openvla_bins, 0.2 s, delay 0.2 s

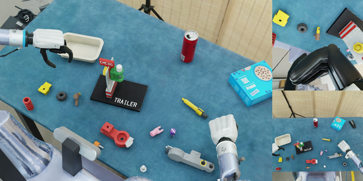R 290 166 1138, -1 51 86, -14 -85 51, 51, tips -26 88 121, -43 127 141, -31 76 72, -48 78 65, -63 79 55. L -272 -100 1232, 30 87 40, 95 -31 -3, 49, tips 11 89 122, 31 127 142, 28 79 84, 44 75 72, 59 76 62. Camera 1135, 0 -55 -83

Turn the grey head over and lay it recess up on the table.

116 138 124 131 103 174 143 128 128 128 128 128 128 128 128 128 128 128 128 128 128 128 128 128 128 128 128 128 137 128 128 128 128 128 128 128 128 128 128 128 128 128 128 128
